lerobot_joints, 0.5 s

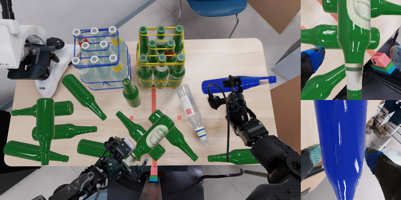R joints 39 51 -70 66 -31 18 -25, 399 -325 124, 71 -28 -65, 70 37 61, 61. L joints 19 -60 40 127 -37 6 26, 150 63 151, 39 -57 -73, -70 -70 17, 91. Camera 155 -4 873, 25 2 -97, -1 -100 -2
{"right_j1.pos": 39.1, "right_j2.pos": 51.2, "right_j3.pos": -69.9, "right_j4.pos": 65.5, "right_j5.pos": -31.0, "right_j6.pos": 18.4, "right_j7.pos": -25.5, "right_grip.pos": 66, "left_j1.pos": 18.9, "left_j2.pos": -59.5, "left_j3.pos": 39.6, "left_j4.pos": 126.7, "left_j5.pos": -37.3, "left_j6.pos": 6.4, "left_j7.pos": 25.6, "left_grip.pos": 99}

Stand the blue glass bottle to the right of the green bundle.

{"right_j1.pos": 39.5, "right_j2.pos": 46.7, "right_j3.pos": -71.8, "right_j4.pos": 65.5, "right_j5.pos": -51.0, "right_j6.pos": 24.6, "right_j7.pos": -31.8, "right_grip.pos": 21, "left_j1.pos": 18.9, "left_j2.pos": -59.5, "left_j3.pos": 39.6, "left_j4.pos": 126.7, "left_j5.pos": -37.3, "left_j6.pos": 6.4, "left_j7.pos": 25.6, "left_grip.pos": 100}
